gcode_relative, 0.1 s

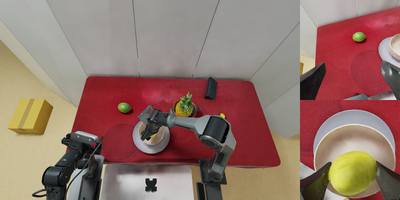R 184 0 94, 8 10 -99, 76 -65 -1, 75. L 100 271 256, 80 -12 -58, -22 -97 -10, 100. Camera -118 -4 962, 50 2 -87, 3 -100 0

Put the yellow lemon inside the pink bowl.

T1 G91 G1 X0.2 Y0.3 Z-4.1 A0.0 B0.0 C0.0 S33.8
